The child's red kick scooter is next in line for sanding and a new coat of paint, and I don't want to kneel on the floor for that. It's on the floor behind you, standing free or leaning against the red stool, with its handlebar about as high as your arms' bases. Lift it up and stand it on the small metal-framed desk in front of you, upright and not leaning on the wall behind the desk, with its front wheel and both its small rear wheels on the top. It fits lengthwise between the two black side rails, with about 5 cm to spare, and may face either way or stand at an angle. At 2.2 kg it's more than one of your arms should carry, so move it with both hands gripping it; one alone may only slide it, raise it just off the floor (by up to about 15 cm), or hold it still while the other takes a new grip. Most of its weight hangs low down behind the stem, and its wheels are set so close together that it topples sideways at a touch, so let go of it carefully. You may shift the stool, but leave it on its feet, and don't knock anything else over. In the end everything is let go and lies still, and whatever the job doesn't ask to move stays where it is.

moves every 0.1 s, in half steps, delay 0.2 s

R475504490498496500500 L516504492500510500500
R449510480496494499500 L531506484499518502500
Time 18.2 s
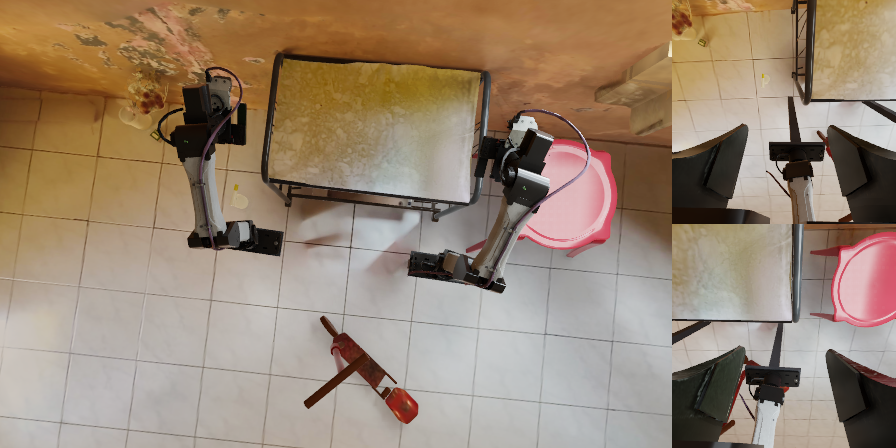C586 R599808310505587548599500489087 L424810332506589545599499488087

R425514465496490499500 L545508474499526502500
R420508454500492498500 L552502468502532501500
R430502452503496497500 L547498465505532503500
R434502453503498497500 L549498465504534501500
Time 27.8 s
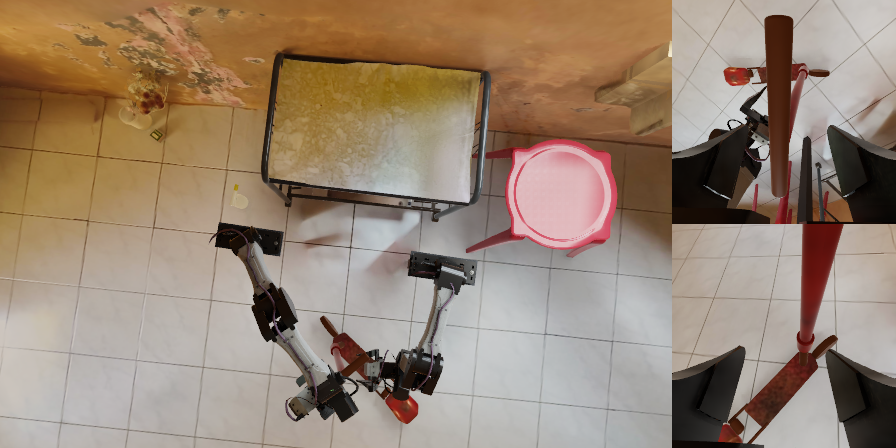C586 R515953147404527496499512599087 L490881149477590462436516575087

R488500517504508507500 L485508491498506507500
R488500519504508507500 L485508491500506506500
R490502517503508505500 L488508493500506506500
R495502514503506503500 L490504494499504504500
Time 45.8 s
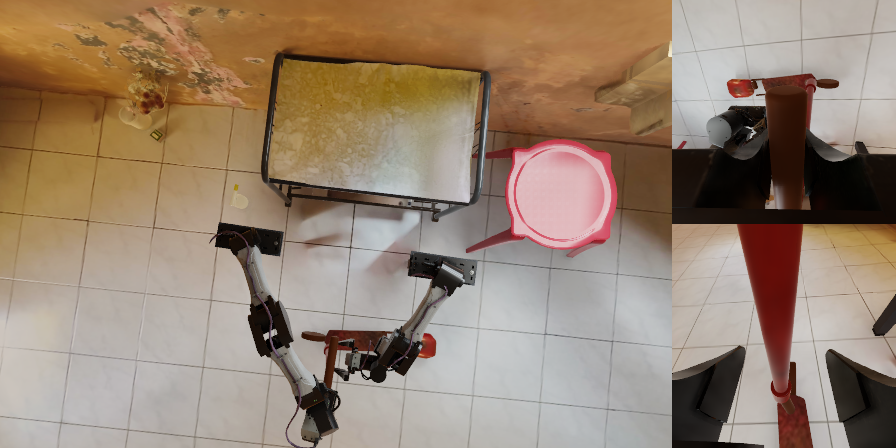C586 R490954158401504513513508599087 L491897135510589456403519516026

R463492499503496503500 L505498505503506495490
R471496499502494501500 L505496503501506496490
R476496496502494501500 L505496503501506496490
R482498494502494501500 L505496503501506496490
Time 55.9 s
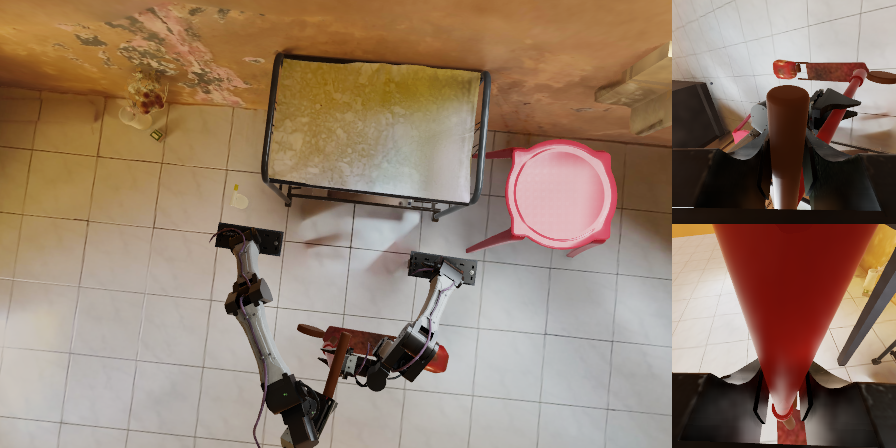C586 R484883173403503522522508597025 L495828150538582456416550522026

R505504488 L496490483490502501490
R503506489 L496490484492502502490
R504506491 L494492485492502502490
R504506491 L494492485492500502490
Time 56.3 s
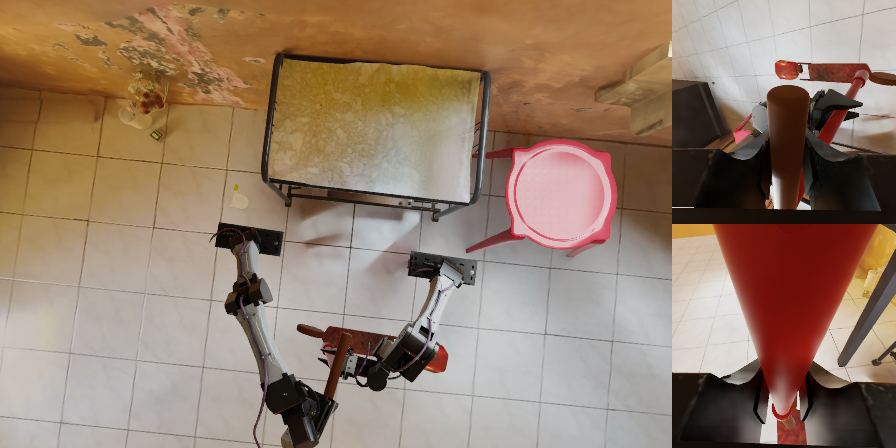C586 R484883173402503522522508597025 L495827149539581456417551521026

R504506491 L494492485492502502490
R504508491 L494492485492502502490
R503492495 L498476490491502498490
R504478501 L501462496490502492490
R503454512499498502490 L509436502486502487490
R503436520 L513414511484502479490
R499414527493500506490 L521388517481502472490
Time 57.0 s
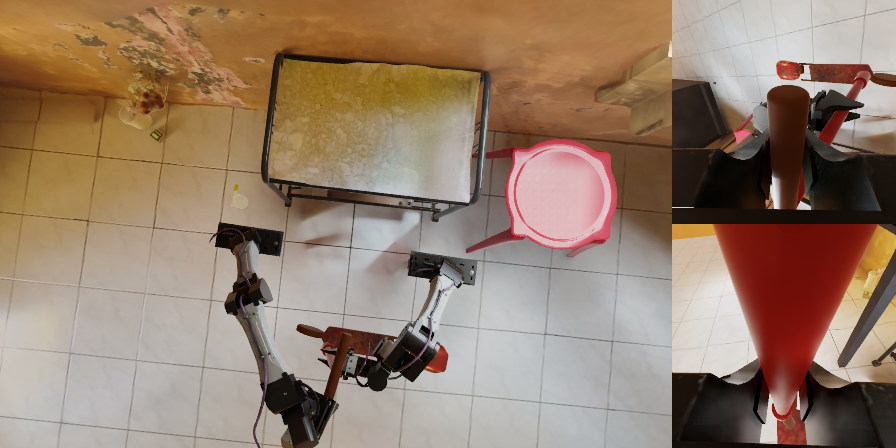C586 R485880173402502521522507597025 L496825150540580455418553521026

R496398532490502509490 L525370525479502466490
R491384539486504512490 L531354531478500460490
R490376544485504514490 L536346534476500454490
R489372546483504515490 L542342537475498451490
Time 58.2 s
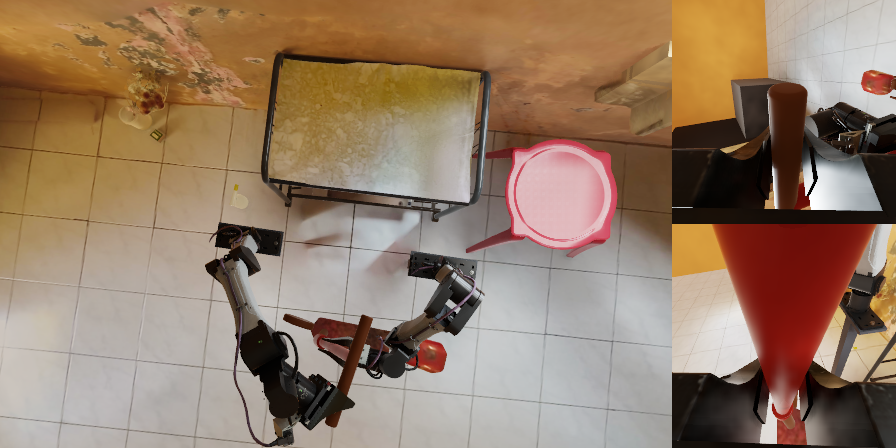C586 R487831190404492526525513596025 L506772167569538438456590506027

R481370540478506520490 L548354533475494440490
R480364542478508518490 L544346534471496435490
R479358547478510518490 L538338536471496433490
R480356551478512518490 L535332539470498429490
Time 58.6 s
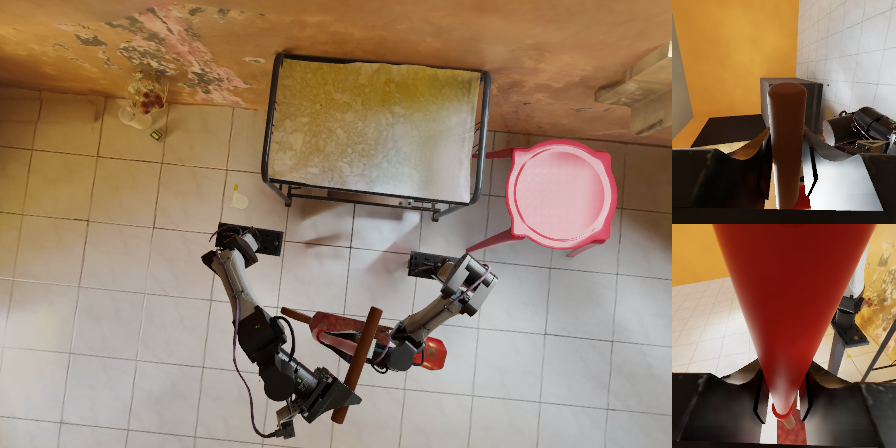C586 R489818197405489528527514595025 L509758173575521437474596501027

R481356554479512516490 L533330539471498427490
R482362558481514513490 L522332540473500424490
R483366562484516510490 L514334538474502422490
R483374564487518507490 L501338537476504420490
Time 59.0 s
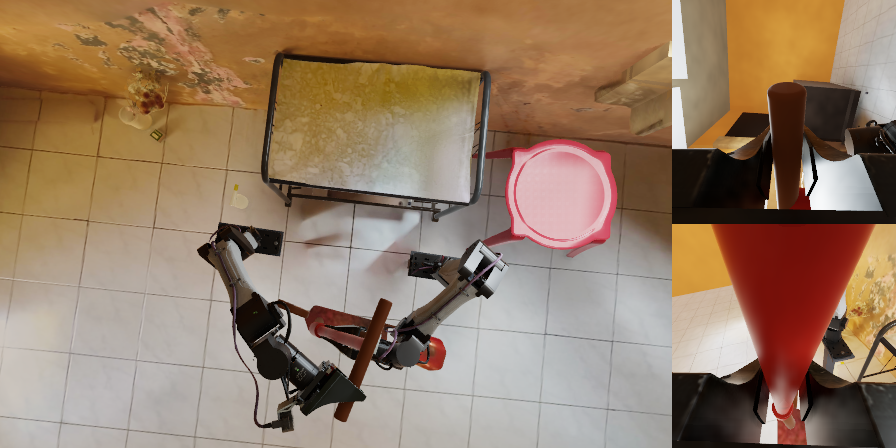C586 R490801204406486532530515594025 L511740180577498436496600491027

R484378566487520505490 L493340539477506417490
R483384572488524503490 L478344545477510417490
R482390577490526501490 L468348552475510418490
R482400585489530497490 L452356562473514418490
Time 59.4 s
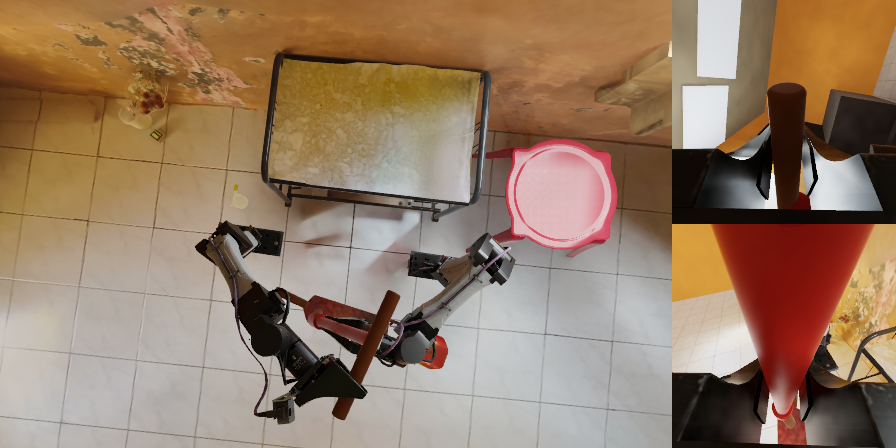C586 R491785212409485538536514592025 L511722185571473434520596482027

R482408593490534494490 L441362569474514420490
R482426591490534494490 L436382572473516426490
R478444584490534494490 L433400571475516434490
R471460573489532497490 L432416567477516440490
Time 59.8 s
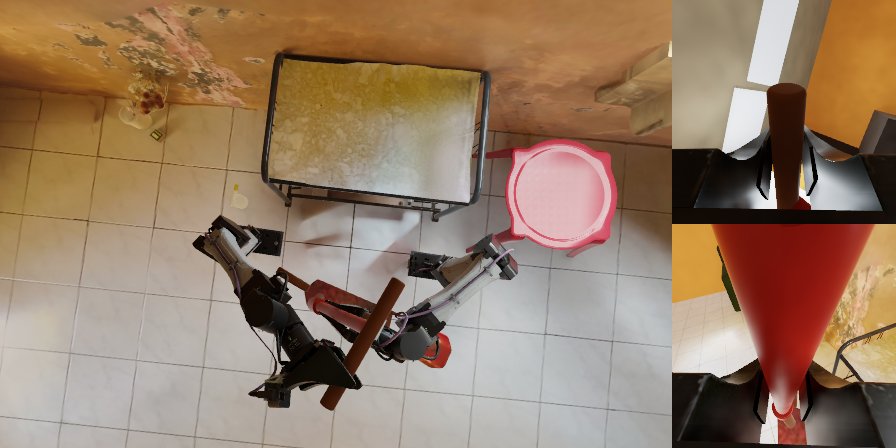C586 R491770223413488548547511588025 L506706195556449434542585469027

R463470567487532499490 L431426571476516446490
R457480567486532501490 L429434580473516451490
R456486569486532501490 L429440586474516455490
R454492571486534501490 L426446591473516459490
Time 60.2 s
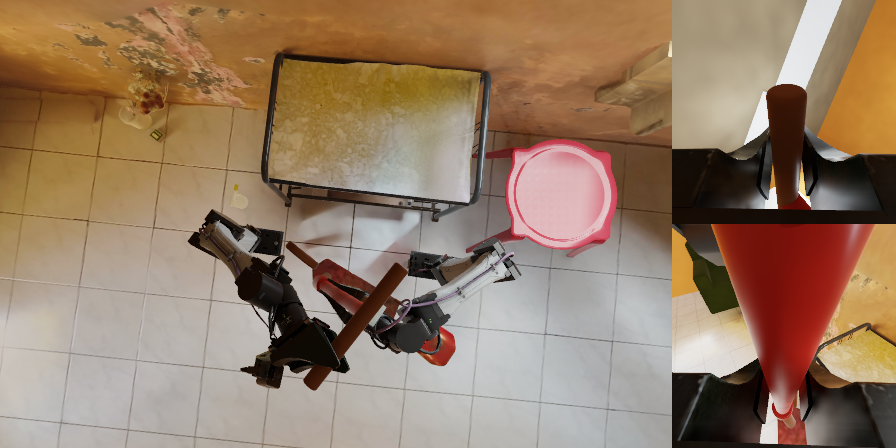C586 R491762235420490559558507581025 L499697204541435436552574458027

R455496573488534501490 L427452595472514462490
R455502573490532501490 L427458597472514464490
R453506576490532501490 L431462602471512466490
R451508576488532503490 L432464606469512469490
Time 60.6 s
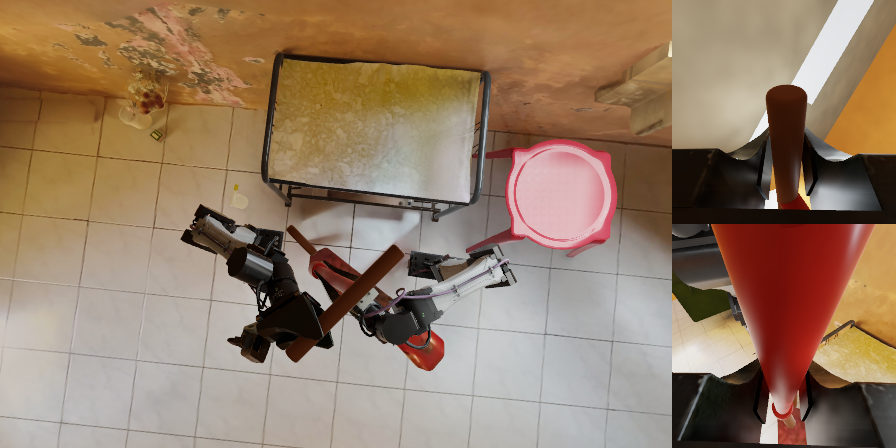C586 R489759245428492568568509573025 L492692216530427439551566446027

R449510575490530502490 L430468608468510471490
R447512575489530505490 L434472614466510473490
R447514577489530507490 L437474619463510476490
R447512577490528509490 L440476620462510479490
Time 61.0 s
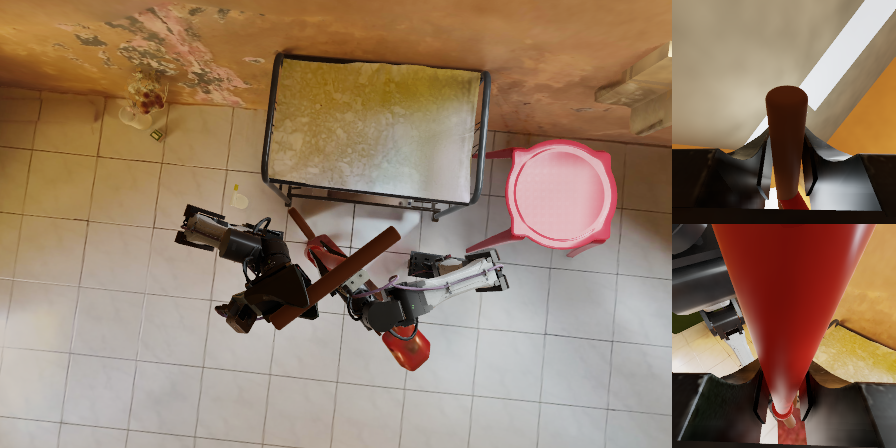C586 R486757256437493578577510563025 L486690228523421443546560435027

R448512579490528511490 L445480625460510481490
R448512581489530513490 L448482629459510484490
R451510583489530515490 L451484632457512484490
R453510584490532519490 L453486634455514487490
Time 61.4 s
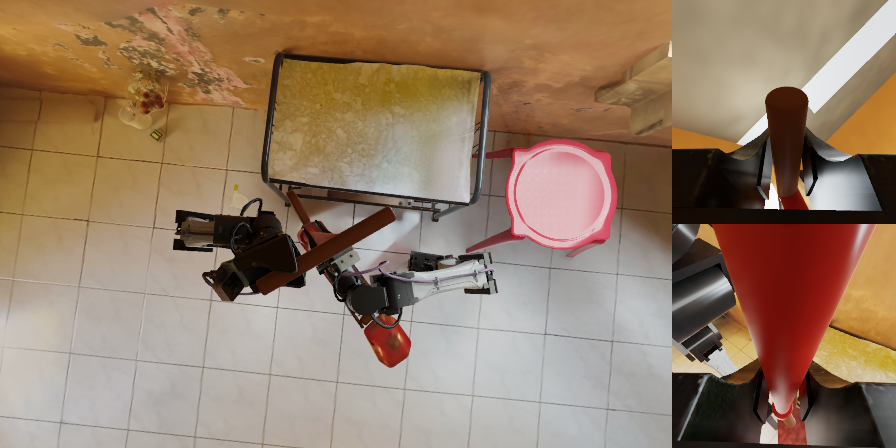C586 R483757270449494586585513551025 L481689243519416449538554425027

R458510587491532521490 L457488639453516487490
R460510588491532523490 L460488642450516490490
R464510596493534522490 L459486649446516491490
R470512602493538522490 L461486656445518493490
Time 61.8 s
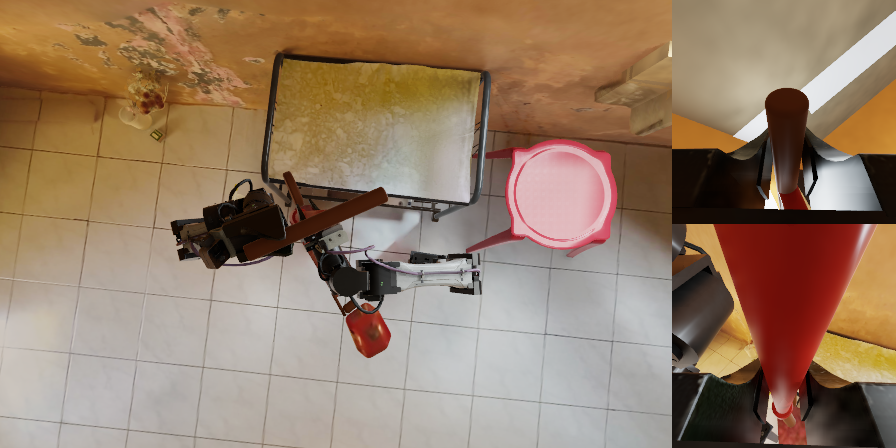C586 R479758280459493591590515542025 L476690254518414452531552420027

R477512607493540522490 L463484662440520492490
R481516612497540519490 L462484666438520493490
R492516589495534520490 L475482645441518488490
R496518598496536517490 L475482653441520488490
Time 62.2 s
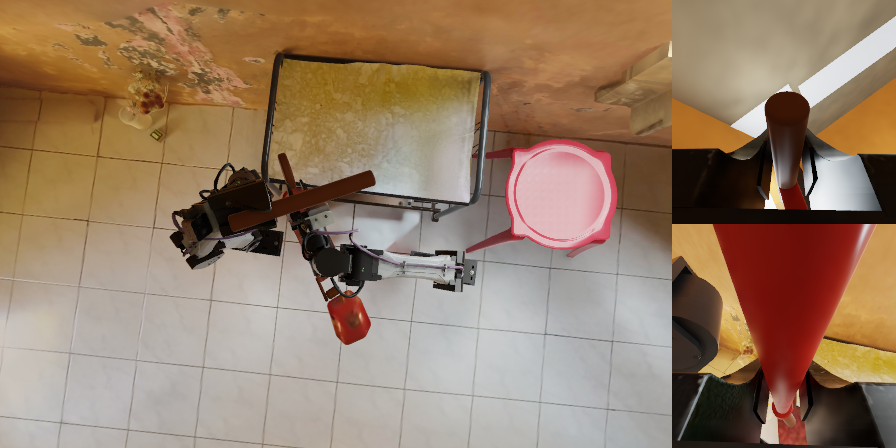C586 R474759291467492594593516534025 L469691265522413455524549416027

R498522608497538513490 L471480662437520487490
R502522597495536514490 L477480654439518487490
R503522611497532513490 L482478665437518489490
R507522591497528513490 L490480649443514488490
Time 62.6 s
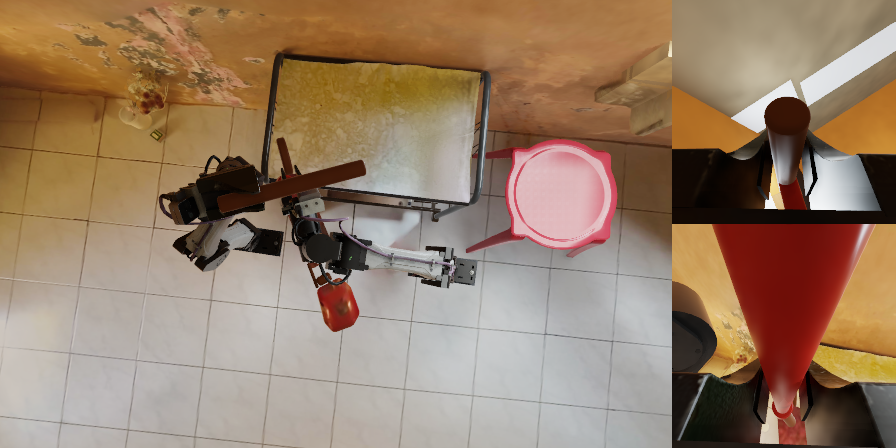C586 R471759299473490596595515528025 L465691272524412459521545413026

R502524605499526511490 L484480659442512490490
R500524589499522511490 L489482643445512487490
R495524604500520508490 L483482655446510489490
R496526592499520511490 L488482647447510487490
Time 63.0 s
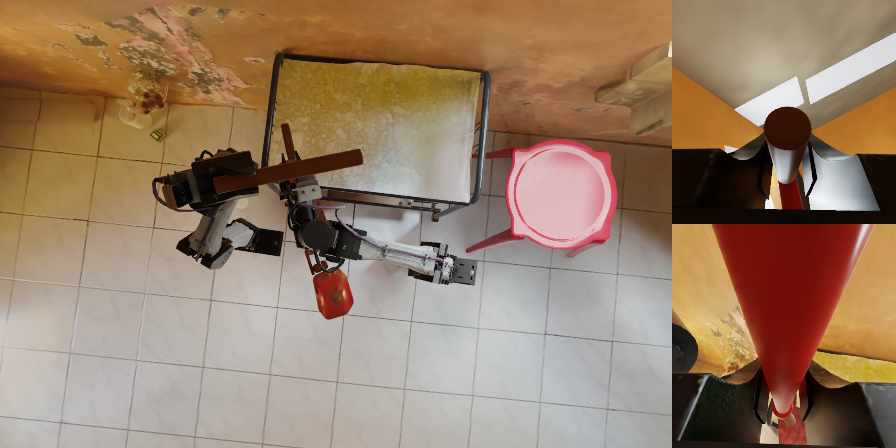C586 R471759307479488597596513523025 L462690279525409466518539410026

R499524612500514508490 L494482664446504489490
R502526597498512509490 L497484653447504487490
R504524614499506504490 L503484666446498489490
R502526598497508505490 L500486657445500487490
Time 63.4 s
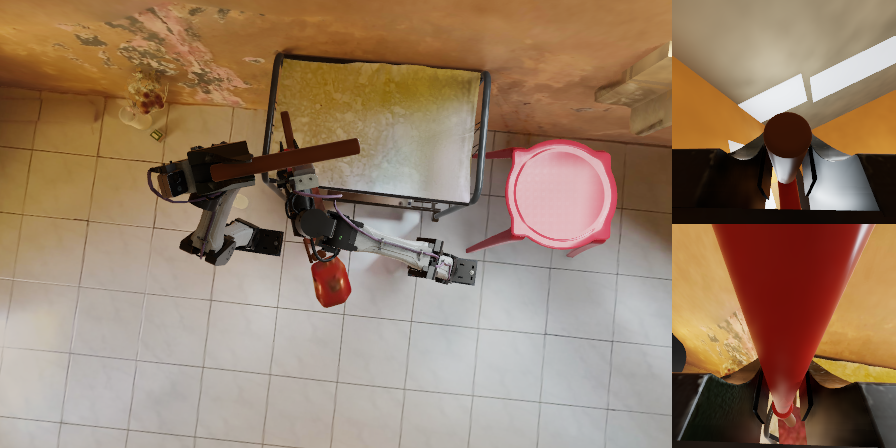C586 R470758314479485597597513523025 L462690284526409469518536409026

R501528584495510505490 L499486645448502488490
R502530597497506505490 L502490656448498488490
R501532586495506505490 L502490646450500490490
R506528606495494503490 L522490668450488490490
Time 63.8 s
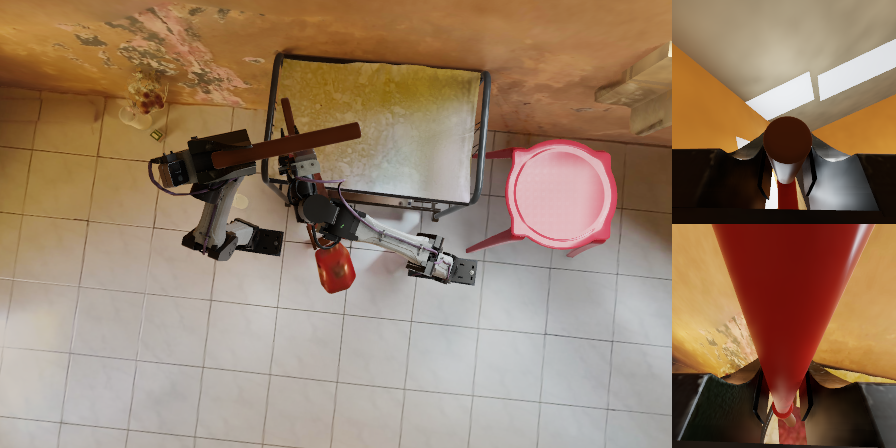C586 R470757319477484596596511525025 L462689289526408472520533408026

R506530597495496503490 L518492661450490490490
R503532584493498504490 L515492649452492489490
R507530593493490504490 L524494659452484489490
R504532580491494504490 L521494647454486489490
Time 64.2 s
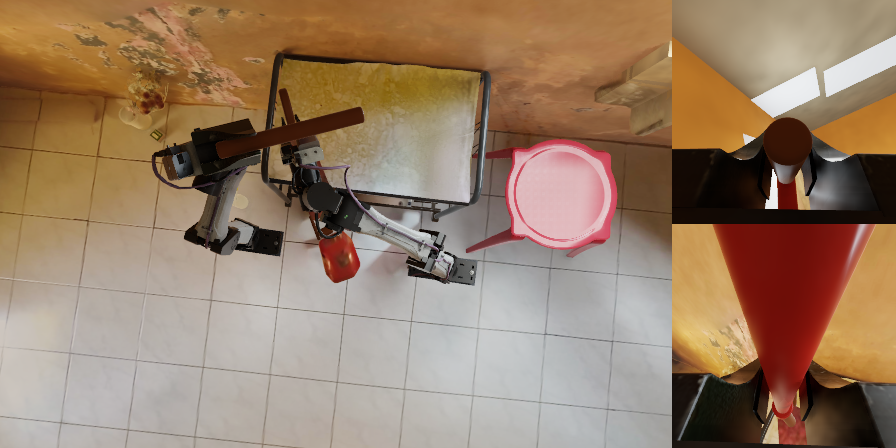C586 R471756325472482594595511530025 L464688294528407475525533409026

R504532581491490504490 L526494650456484488490
R510532588492478500490 L536496658459474486490
R507532577489482499490 L531496647459478486490
R509536584489470497490 L542498657463466485490
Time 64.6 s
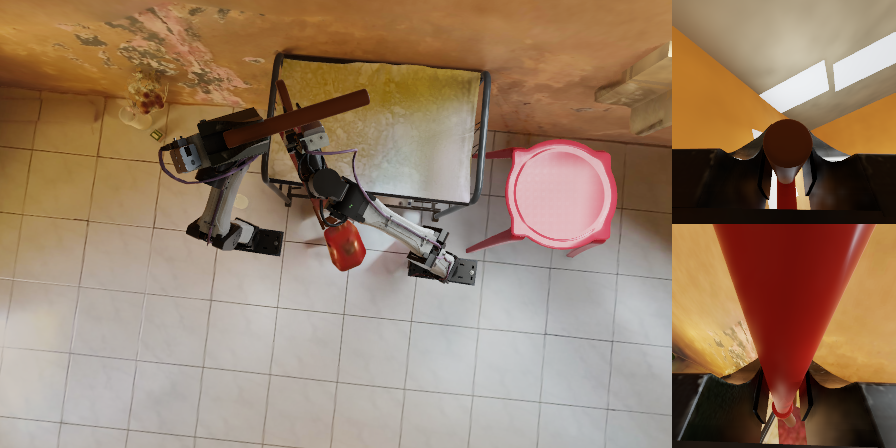C586 R472756332467481592593512536025 L467688299530407478530531410026

R515540583487460491490 L548500657465458482490
R511542569487466491490 L538500643467466484490
R511548569487460489490 L541504644468460481490
R515554566486454485490 L544506642472454480490
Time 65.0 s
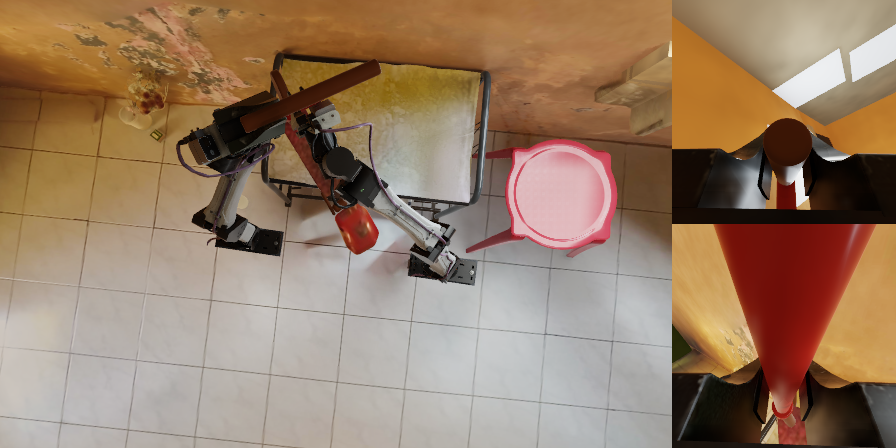C586 R474755340455481587587512548025 L474687308531407482542531415026

R517558566485444483490 L553508645474448480490
R518566563487442481490 L550516642476444477490
R516570554486444479490 L541520630476446477490
R507570544489448480490 L531520616478450479490
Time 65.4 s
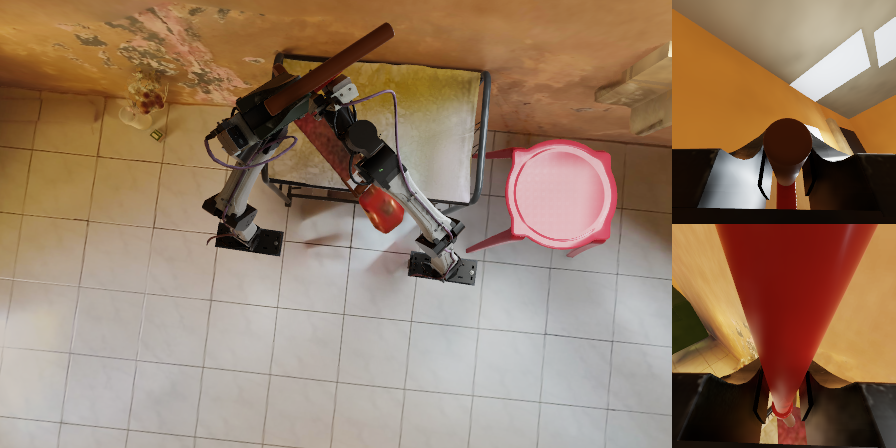C586 R480755349439482578577509563025 L484688317531406487556529422026

R491562531488460485490 L512514596480462485490
R485562531491466488490 L508516587480466486490
R481560530491468490490 L504518581480470486490
R484560533493470489490 L506520581482470486490
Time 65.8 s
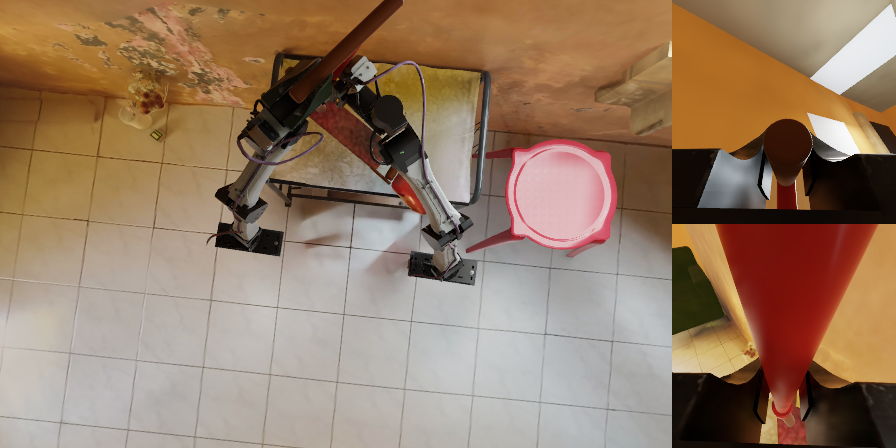C586 R487758354426489567566506574025 L491689324528404492569526432026

R489560538495472489490 L507522583482472484490
R494562543495476489490 L509524584482474486490
R498562542497478486490 L508524582482476486490
R499560544497480486490 L507524579482476486490
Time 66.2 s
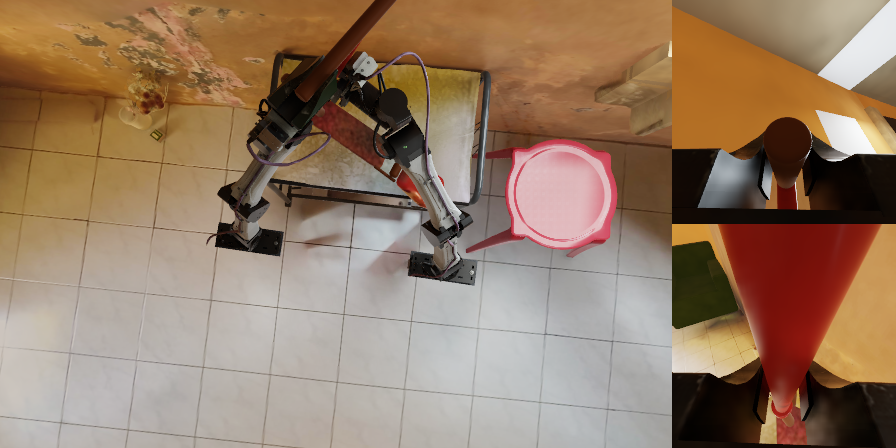C586 R486760354419490558557507582025 L494690326527404494575525439025

R498558540497480488490 L505522575482478486490
R495556536497484488490 L501520568483480488490
R494552534499488490490 L498518566483484488490
R490552535499490490490 L495518563483488490490
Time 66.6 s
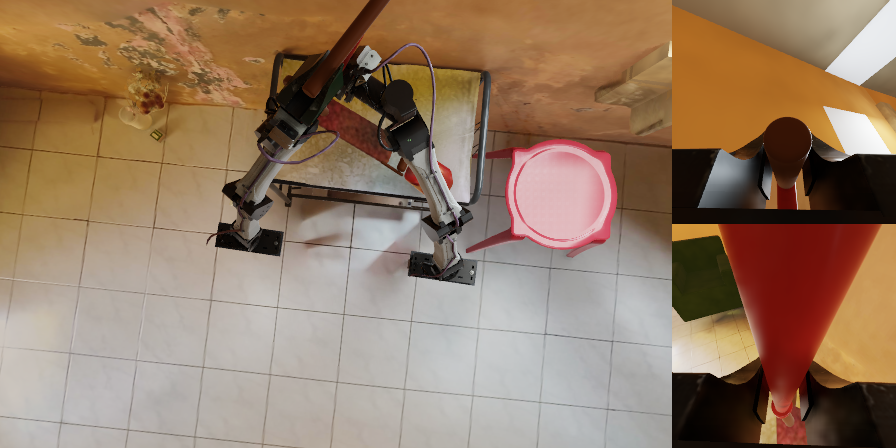C586 R488761355416491554553507584025 L495691328526404496579524443025

R490552535498492490490 L493518564483488490490
R490550535499492490490 L493518564483488490490
R490550535499492490490 L493518564483488490490
R490550535499492490490 L494516559483490490490
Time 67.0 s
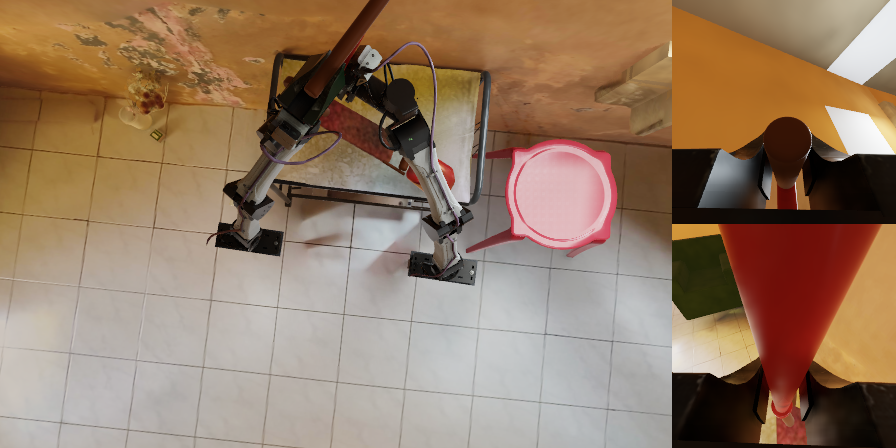C586 R488761355415492552552507585025 L496691328526403496580523444025

R491546529500496492490 L492514551485492491490
R490536519500498492490 L490506535488496493490
R489524507502498493490 L488498517492498494490
R487516499503498495490 L486494503497498495490
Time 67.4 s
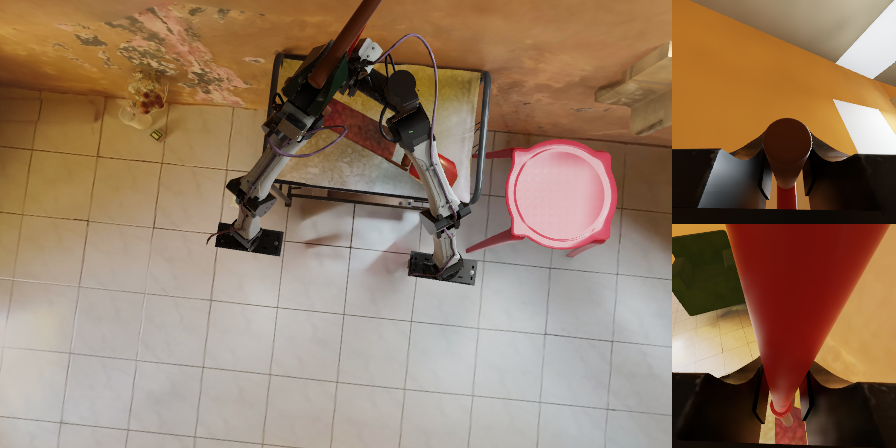C586 R488765359414493550550507586026 L497694335524403502582519446025

R487512497 L487492497
R489512497 L488490495
R489510499 L488492495
R489510499 L488492495
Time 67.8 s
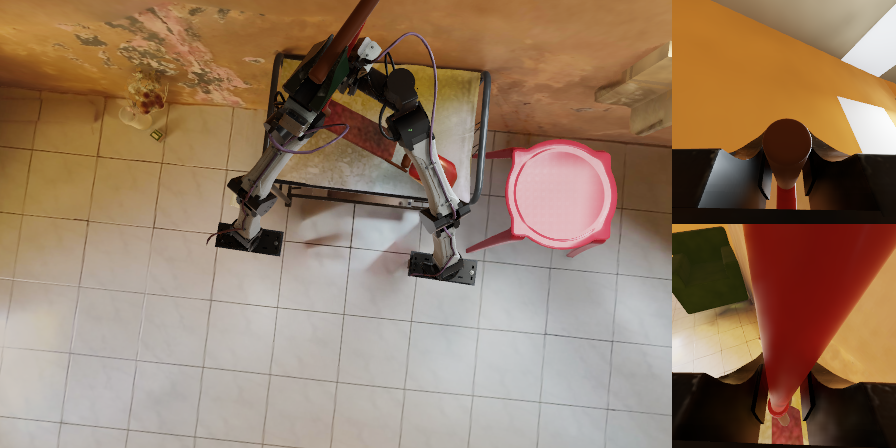C586 R488766360414494550550506586028 L497695337523403505583517446025

R491510498 L488492493
R491510498 L490492492
R492510500 L490492492
R501522514503498495490 L492506502503498495490
R513534526504496493490 L496520509506498492490
R507552535504496491490 L486536520504496491490
R500566541504498491490 L478550528504496491490
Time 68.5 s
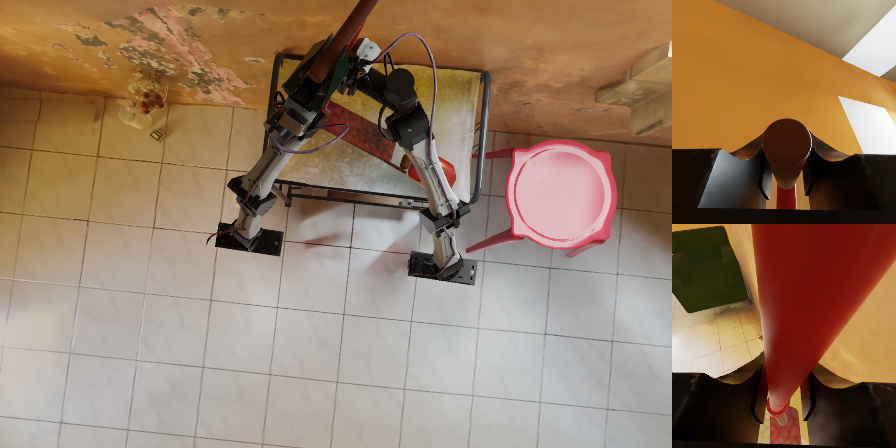C586 R488766360413494550549506587028 L497695337522403505583516446025

R491574539502500491490 L466556527502498491490
R481566532502500493490 L457552517502500493490
R471546518501498496490 L445538502503502495490
R469536516496500501490 L452532498502502500490
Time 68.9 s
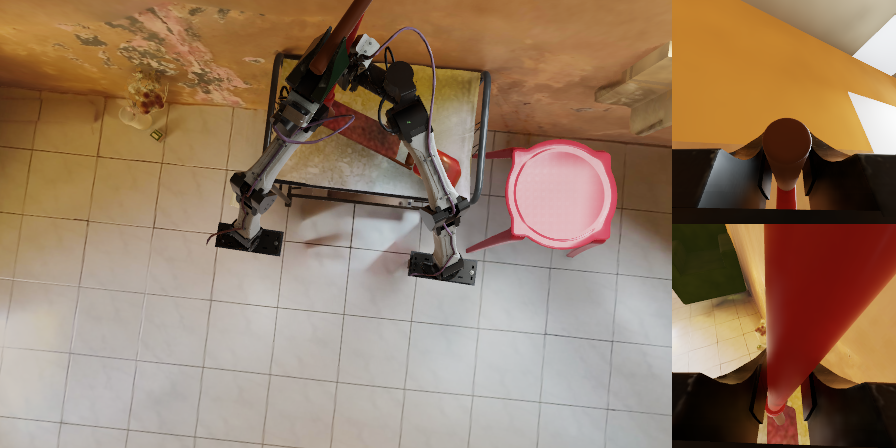C586 R489777366413500549549503587030 L493705345515401508584509447025

R475526515493502504490 L466522496
R482524517489504505490 L475520500501502504490
R484522518487506505490 L481520505499502504490
R486522518485506506490 L483522506498502507490
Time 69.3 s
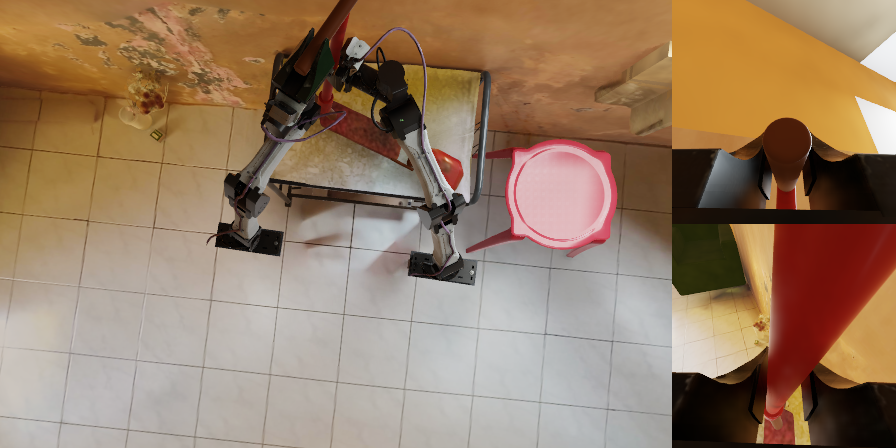C586 R485781366412501547547501588030 L487708346511401508584505447025

R488518517484506508490 L487518505498502507490
R491516515482508509490 L492518502498502509490
R493516514482508509490 L495516503498502509490
R493516514480508509490 L495518505496502509490
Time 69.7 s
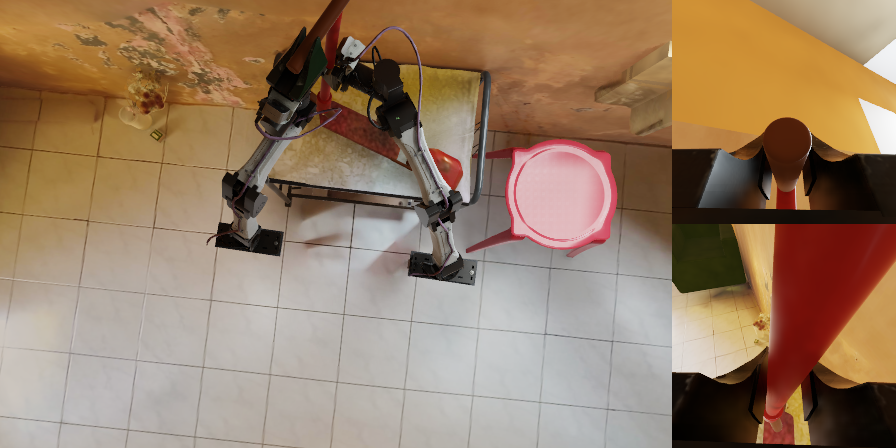C586 R483783367411502546546500589030 L483711348509401508584503446025

R494516516480508509490 L496520507496504509490
R494516518480510509490 L500518508494504510490
R498512517478510510490 L504516507495502512490
R500512516478510510490 L506516509495502512490
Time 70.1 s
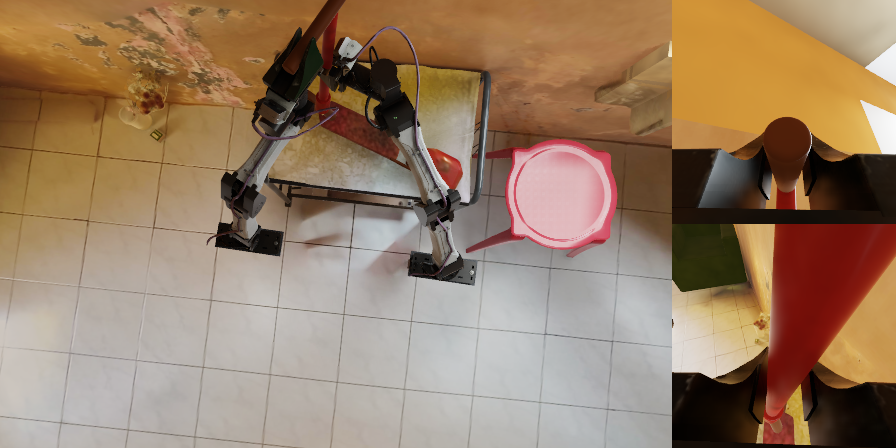C586 R481784367411502545545500589030 L481712348507401508584502446025

R502512518478510510490 L508516508495502512490
R504512516478510510490 L510514508495504512490
R504512516478510510490 L510516508495504512490
R506512517480512509490 L513514509495502512490
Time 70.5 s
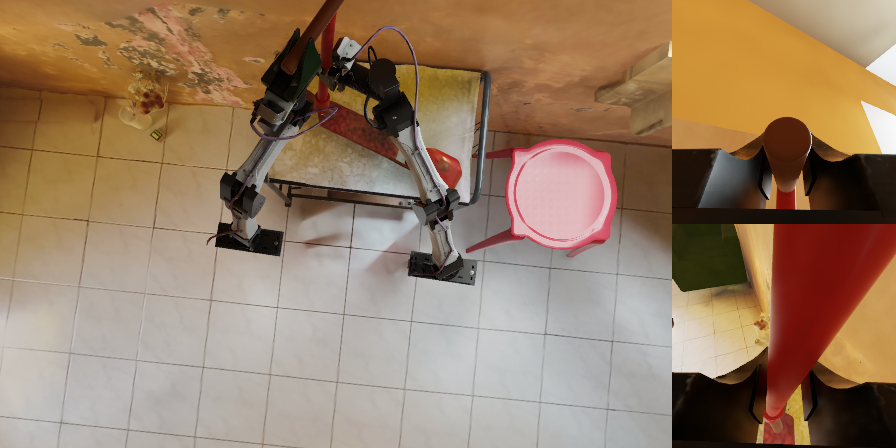C586 R481784367411502545545500589030 L480712347507401508584502446025

R509512518480512509490 L516514513495502512490
R509512518482510509490 L518514514497502511490
R509512518483510506490 L518514516496502509490
R508512516485508506490 L518512516496502509490
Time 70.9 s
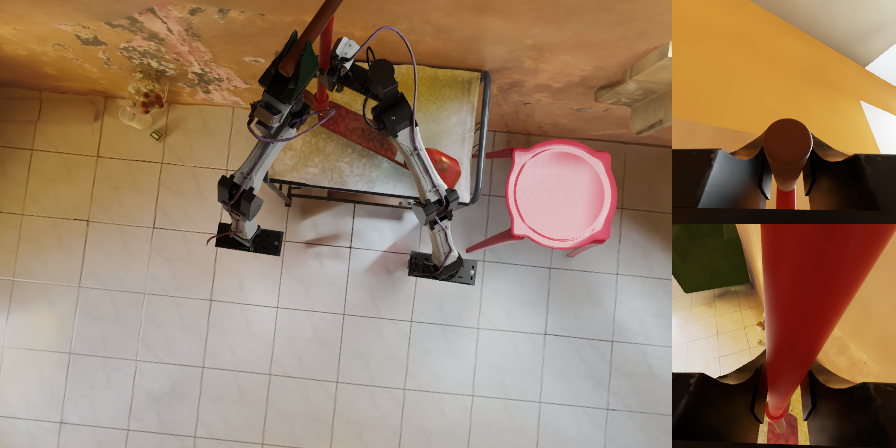C586 R480784366411502545545503589028 L479712347507401508584502446025

R505512513488508503490 L520512515496502509490
R505512513492506502490 L520512514496502509490
R505512513496506499490 L520512514496500509490
R505510513498506499490 L520512514496500509490
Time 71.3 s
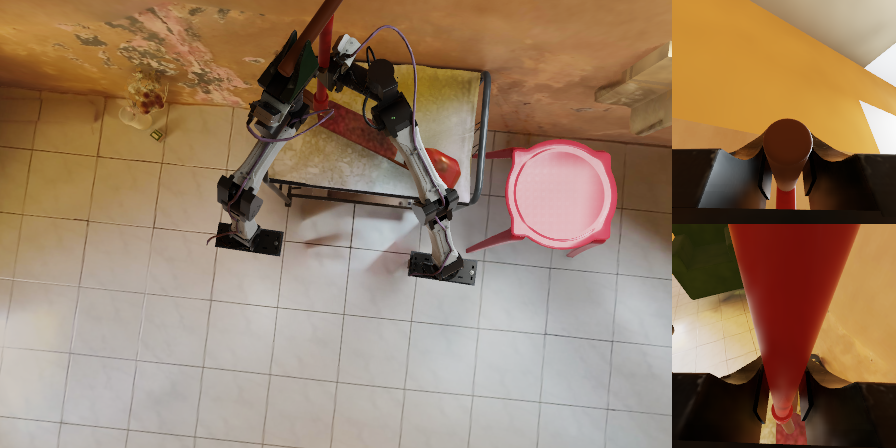C586 R480784367411502545545508589025 L479712347508401508584502445025

R505510511498506499490 L518512514496500509490
R505510511 L518512514496500507490
R505510511 L517512512496500507490
R505510511 L516512513497500505490
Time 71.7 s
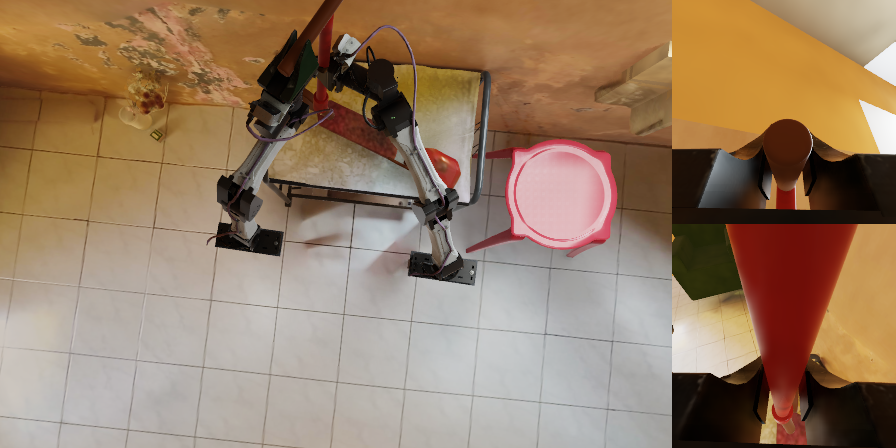C586 R480784367411502546546509589025 L479712347509401508584503445025

R505510511 L516512513497500505490
R504510509 L514512513
R504510509 L514512513
R504510509 L513512511
R504510509 L513510511
R504510509 L513510511
R504510509 L513510511
R500510502500502498490 L506510500499500502490
R497508497 L498510492500500500490
R495508489503502497490 L492510484502500500490
R492508485503500497490 L488510476505500497490
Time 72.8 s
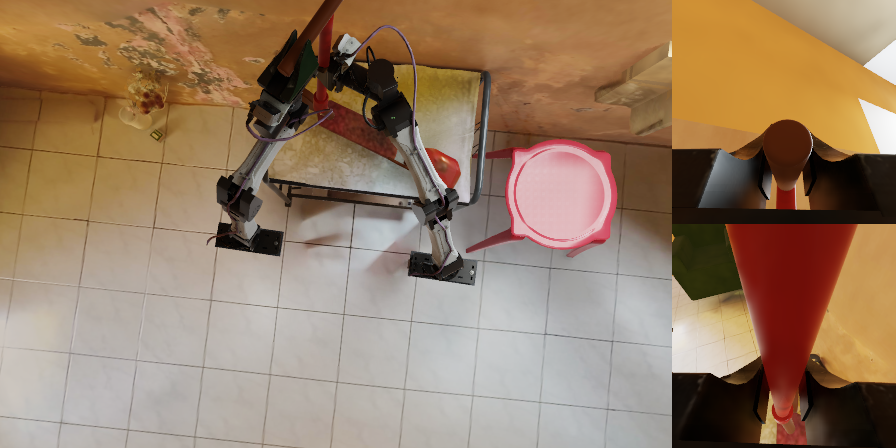C586 R480784366411502546546509589025 L479712346509401509584503446025

R495508489503500497515 L491508480505500497490
R498508492501500498515 L493508487505500497490
R499506494501500498514 L496506491
R496506483500494498500 L497506495
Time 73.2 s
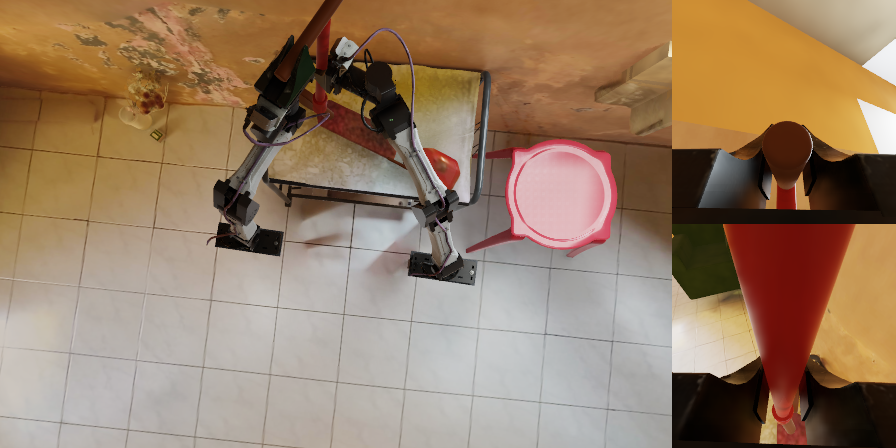C586 R479785366412501547547507588032 L478712344510401508584504446025

R495504481498492499500 L497506497
R495504481498492499500 L497506497
R499502480496492499500 L499506496
R501500479496492499500 L499506496501500498520
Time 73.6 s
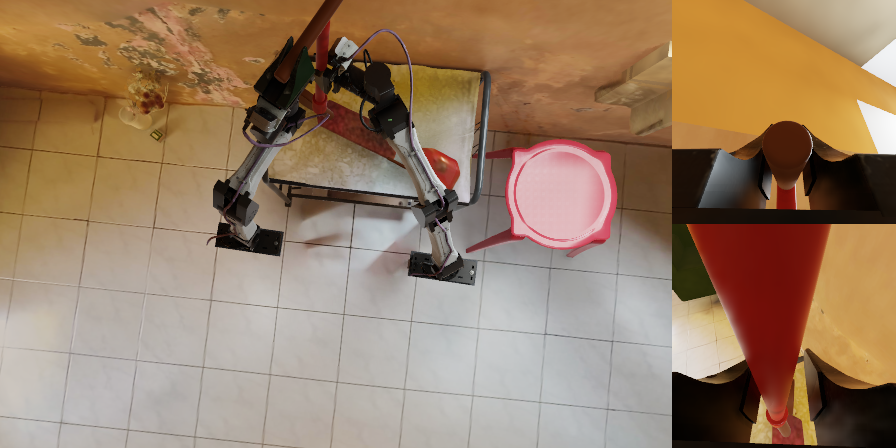C586 R479785367413501549549505587040 L477712344510401508584504446025

R501498481496494499500 L500504498501500498520
R502492483 L500504502500500498518
R502488485 L496494493
R502488485 L496492491503502495500
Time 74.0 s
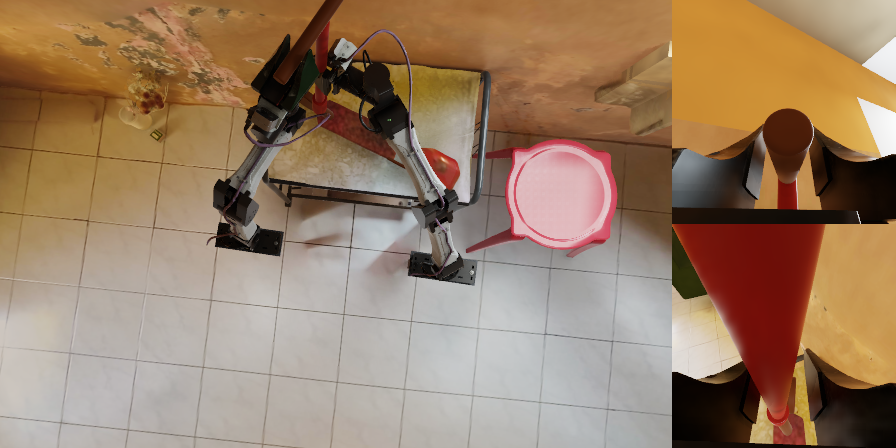C586 R478787367412502548548506588040 L478714344510401508584504446044

R503488487 L496492491503502495500
R501488489 L496492491503502495500
R502490493500498502540 L496492491503502495540
R499492494500498502540 L496494491503502497540
